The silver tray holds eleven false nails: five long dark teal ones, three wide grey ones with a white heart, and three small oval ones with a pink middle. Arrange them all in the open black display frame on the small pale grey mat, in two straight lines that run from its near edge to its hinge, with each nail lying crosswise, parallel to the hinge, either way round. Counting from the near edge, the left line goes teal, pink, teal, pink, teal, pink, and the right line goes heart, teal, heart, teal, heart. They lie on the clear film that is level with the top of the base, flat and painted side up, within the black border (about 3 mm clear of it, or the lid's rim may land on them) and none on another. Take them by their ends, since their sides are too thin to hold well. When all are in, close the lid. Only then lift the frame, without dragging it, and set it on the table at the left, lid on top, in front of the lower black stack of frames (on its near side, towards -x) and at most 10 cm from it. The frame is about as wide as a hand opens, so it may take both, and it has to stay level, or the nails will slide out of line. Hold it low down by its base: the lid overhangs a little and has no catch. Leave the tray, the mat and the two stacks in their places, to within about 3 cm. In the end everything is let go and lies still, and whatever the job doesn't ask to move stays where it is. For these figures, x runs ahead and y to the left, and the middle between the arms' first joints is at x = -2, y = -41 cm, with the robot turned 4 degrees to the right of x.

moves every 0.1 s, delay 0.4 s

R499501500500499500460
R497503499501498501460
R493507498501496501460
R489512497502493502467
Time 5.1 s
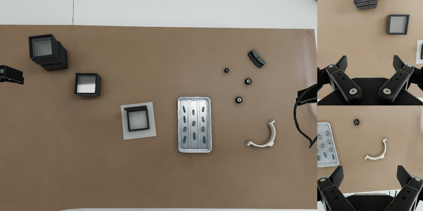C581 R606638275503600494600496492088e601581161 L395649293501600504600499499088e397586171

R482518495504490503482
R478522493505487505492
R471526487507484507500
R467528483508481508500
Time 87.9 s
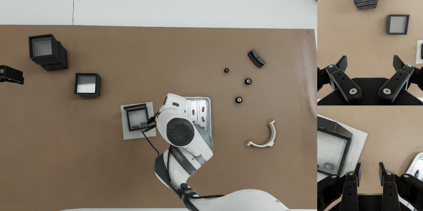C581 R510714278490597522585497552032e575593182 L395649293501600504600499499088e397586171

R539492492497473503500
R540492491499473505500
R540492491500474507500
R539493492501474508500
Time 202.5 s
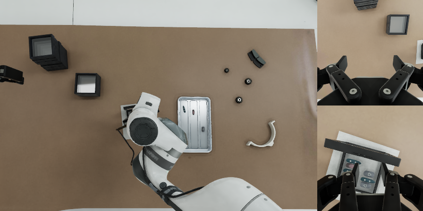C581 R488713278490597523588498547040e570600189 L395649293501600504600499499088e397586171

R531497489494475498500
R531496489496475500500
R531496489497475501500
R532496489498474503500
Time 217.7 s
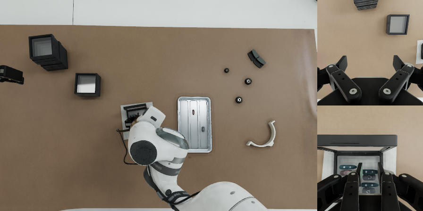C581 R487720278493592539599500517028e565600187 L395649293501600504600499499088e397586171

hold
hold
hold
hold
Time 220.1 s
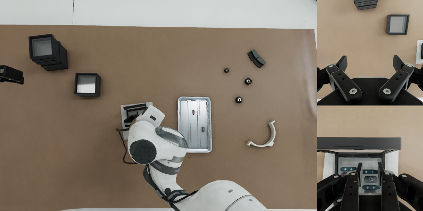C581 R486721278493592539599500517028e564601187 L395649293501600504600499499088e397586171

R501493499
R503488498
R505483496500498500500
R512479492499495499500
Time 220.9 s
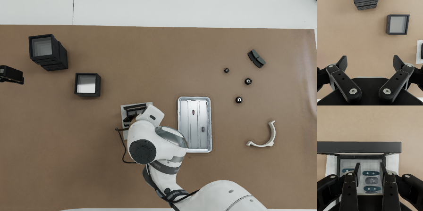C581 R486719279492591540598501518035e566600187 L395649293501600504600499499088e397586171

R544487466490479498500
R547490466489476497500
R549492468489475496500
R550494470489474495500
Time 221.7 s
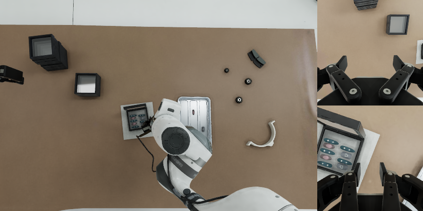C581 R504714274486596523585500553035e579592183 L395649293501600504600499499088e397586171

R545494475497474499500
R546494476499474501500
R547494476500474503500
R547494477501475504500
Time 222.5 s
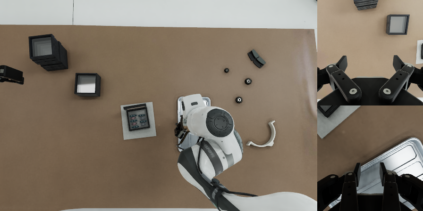C581 R530714269483598508547501588035e588587177 L395649293501600504600499499088e397586171

R534503480502481503500
R524502481501487502500
R518503481500490502500
R514504482499492501500
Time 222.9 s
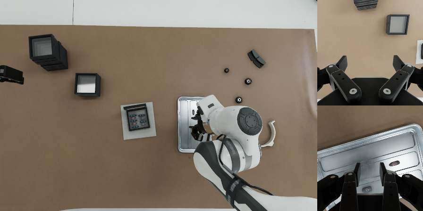C581 R542714267477597505523501597035e591585174 L395649293501600504600499499088e397586171

R513504482499493501500
R510503484499495502500
R508504485499496502500
R507505486499497502500
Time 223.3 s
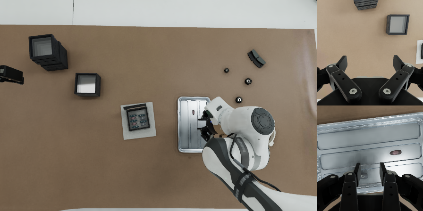C581 R548717266476597503511500599035e593585173 L395649293501600504600499499088e397586171

R506506487499498502500
R506508488
R505510490500498502500
R504509491
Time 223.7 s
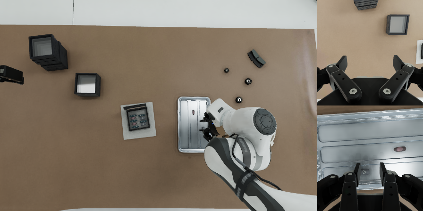C581 R550719265476597502507500600035e593585174 L395649293501600504600499499088e397586171

R503507492
R503505493
R503504494
R502503494
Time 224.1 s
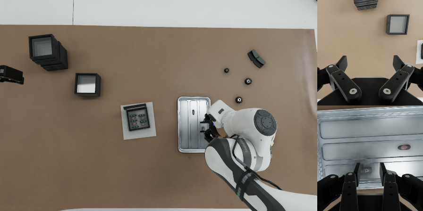C581 R551720263476597501506501600035e593585174 L395649293501600504600499499088e397586171

R502503494
R503503494
R502501495
R501499497
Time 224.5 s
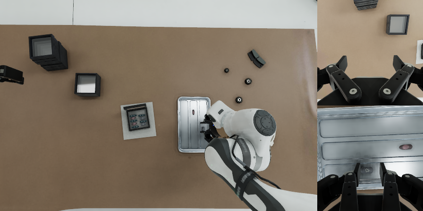C581 R551721263476597501505501600035e593585174 L395649293501600504600499499088e397586171

R500497498
R499497499
R499496499
R499497499
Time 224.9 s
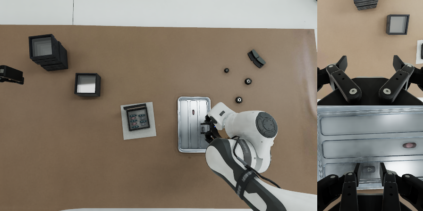C581 R552722262475597501505501600035e593585174 L395649293501600504600499499088e397586171

R499497499
R500497499
R500497499
R501498499
R501499498
R501500498
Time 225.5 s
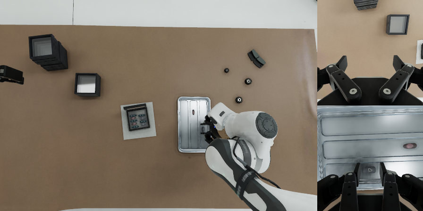C581 R551722262475597501505500600035e593585174 L395649293501600504600499499088e397586171

hold
hold
hold
hold
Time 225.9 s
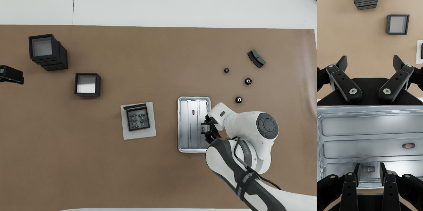C581 R552721262475597501505500600035e593585173 L395649293501600504600499499088e397586171

R499503500499500499500
R499506500
R499506500
R500508500
R500509501
R500510502
R499510503
R499509504
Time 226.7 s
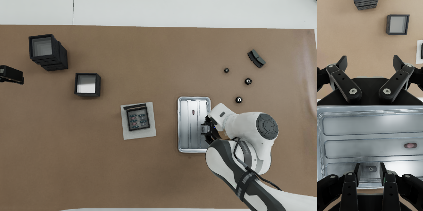C581 R552722261475597501505500600035e593585173 L395649293501600504600499499088e397586171

R499509504
R499509504
R499509505
R499509505
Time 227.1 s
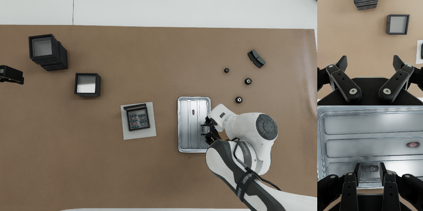C581 R552722261475597500505501600035e593585173 L395649293501600504600499499088e397586171

R498507505
R498505504
R498501504
R498500504
R498500504
R499500503
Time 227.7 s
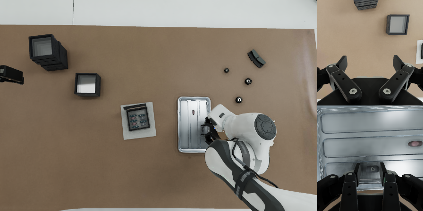C581 R552724261475597500505501600035e593585175 L395649293501600504600499499088e397586171

hold
hold
hold
hold
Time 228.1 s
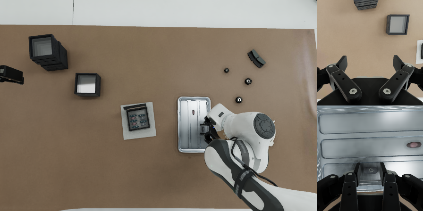C581 R552724262475597501505501600035e593586176 L395649293501600504600499499088e397586171

R500500498500500499465
R500500498500500499465
R500500498500500499466
R501500497499500500480
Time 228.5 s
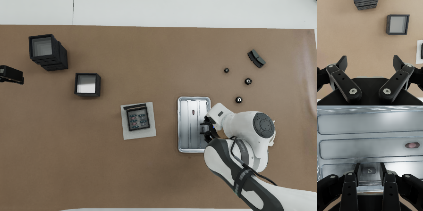C581 R551724262475597501505501600035e593586176 L395649293501600504600499499088e397586171

R501500497499500500480
R501500497499500500480
R501500497
R501500497
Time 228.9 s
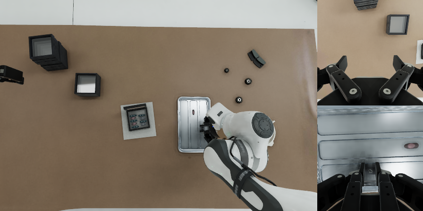C581 R551724262476597501505500600020e593586176 L395649293501600504600499499088e397586171

R501500497
R501500497
R501500497
R501500497
R501500497
R501500498
R501500498
R500498498
R500496499
R498487500500501500490
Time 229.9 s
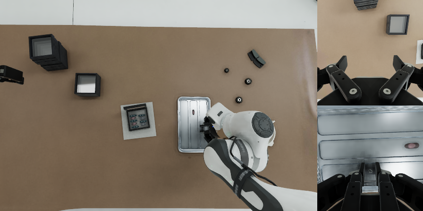C581 R551724262476597500505501600020e593586176 L395649293501600504600499499088e397586171

R497478501501502500490
R492472503501505500490
R487466508503507500490
R480466511504511499490
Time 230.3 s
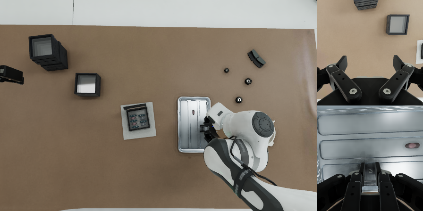C581 R551724262476597499505502600020e593586175 L395649293501600504600499499088e397586171

R475468513504513499490
R469473514503517498490
R464478515503519497490
R459482516502522497490
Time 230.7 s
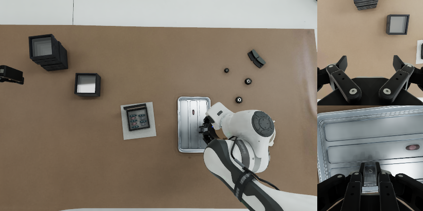C581 R548720261476597499512504599020e592585173 L395649293501600504600499499088e397586171

R455486517502523497490
R453491519502523498490
R452495520501524498490
R451498522501524500490
